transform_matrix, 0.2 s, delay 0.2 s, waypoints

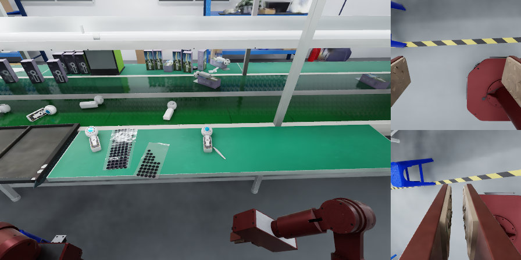R 449 -113 130, 19 53 -82, -13 -82 -56, 7. L 394 363 98, 14 0 -99, 0 -100 0, 74. Base. Head 0 38. Camera 222 5 705, 78 0 -62, 0 -100 0
right matrix: 0.973 -0.126 0.191 0.449 -0.211 -0.818 0.534 -0.113 0.089 -0.561 -0.823 0.130; gripper: 0.007
left matrix: 0.990 0.001 0.143 0.394 0.000 -1.000 0.001 0.363 0.143 -0.001 -0.990 0.098; gripper: 0.074
base: 0.000 0.000 0.000
head: 0.000 0.664

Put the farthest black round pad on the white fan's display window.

right matrix: 0.973 -0.128 0.192 0.449 -0.213 -0.818 0.535 -0.114 0.088 -0.561 -0.823 0.131
left matrix: 0.989 -0.002 0.145 0.394 -0.002 -1.000 0.002 0.363 0.145 -0.002 -0.989 0.098
base: 0.019 -0.003 0.000
head: 0.000 0.663
